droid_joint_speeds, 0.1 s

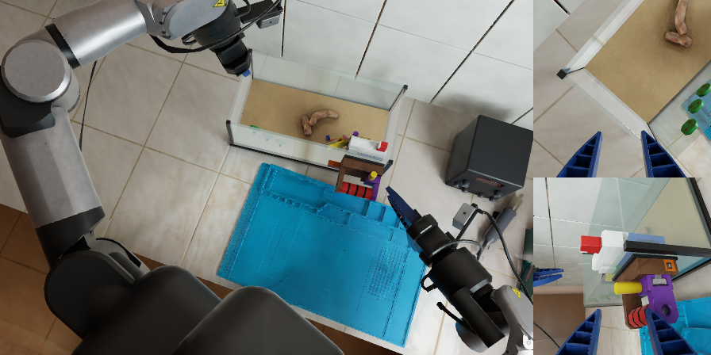R joints -68 -69 89 -91 -23 -32 36, 451 -49 151, 35 89 -29, 7 -34 -94, 38. L joints -102 84 -95 -77 -65 -73 -82, 461 356 210, 17 -15 -97, -34 -94 8, 34. Camera 127 12 1055, 21 17 -96, 64 -77 0

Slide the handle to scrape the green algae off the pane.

[-0.37, -0.07, 0.04, -0.58, -0.28, 0.92, 0.75, 0.63, 0.00, 0.00, 0.00, 0.00, 0.00, 0.00, 0.00, 0.67]
